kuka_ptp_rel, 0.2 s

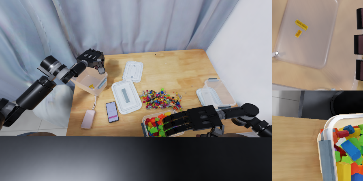R joints 120 -41 -141 -85 141 69 -100, 243 -307 195, -82 38 -42, 56 70 -45, 115, tips -35 85 168, 61 207 224, 58 235 200, 55 254 168. L joints 29 65 144 79 -16 -45 144, 684 273 220, 18 -77 -61, -72 -52 45, 55, tips -22 -98 158, -25 -155 168, -31 -176 143, -30 -194 115. Torso joints 17. Base. Camera 114 1 904, 50 1 -86, 1 -100 0

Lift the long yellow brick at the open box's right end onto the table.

R: PTP_REL {A1 7.02, A2 -0.58, A3 -2.97, A4 3.46, A5 -2.42, A6 5.13, A7 6.32}
R: GRIP(115.1)
L: PTP_REL {A1 2.23, A2 4.31, A3 -1.97, A4 -4.83, A5 5.30, A6 8.46, A7 -6.61}
L: GRIP(62.7)
L: SET_thumb({thumb_x -1.0, thumb_y 0.5, thumb_z 0.7})
L: SET_index({index_x 4.9, index_y -7.3, index_z 5.6})
L: SET_middle({middle_x 4.5, middle_y -8.2, middle_z 5.8})
L: SET_ring({ring_x 4.3, ring_y -8.1, ring_z 5.3})
